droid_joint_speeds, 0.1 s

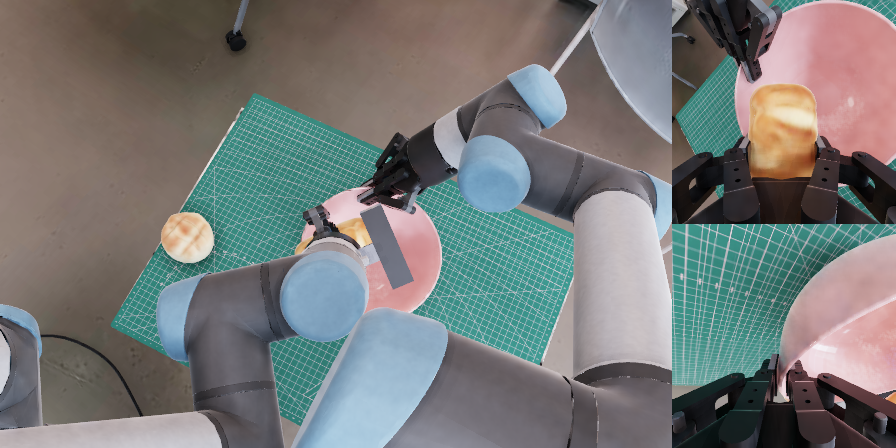R joints -175 -49 86 -101 -56 63, 563 76 90, -41 52 -74, -87 -46 16, 7. L joints -231 -85 134 -146 -65 -11, 447 69 149, 40 17 -90, -55 -74 -39, 46. Camera 224 -47 951, 30 16 -94, 47 -88 0

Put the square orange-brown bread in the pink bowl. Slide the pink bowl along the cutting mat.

[0.00, 0.00, 0.00, 0.00, 0.00, 0.00, 1.00, -0.04, 0.18, -0.04, -0.11, 0.00, -0.04, 0.93]
